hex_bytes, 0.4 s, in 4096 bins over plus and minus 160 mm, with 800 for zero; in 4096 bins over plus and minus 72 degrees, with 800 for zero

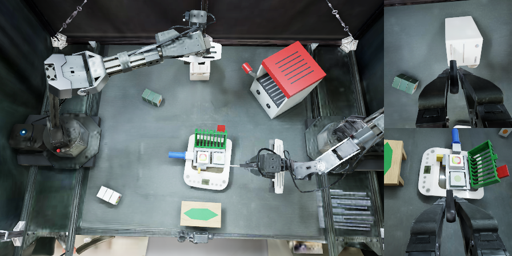R 166 848 146, -76 63 13, 6 -12 99, 9. L 1 804 490, -4 92 39, 100 5 -1, 10. Camera 990, 0 95 30, 100 0 0

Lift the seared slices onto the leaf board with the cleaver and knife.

800800800800800800FFF78E7FB5BE803801801FFF
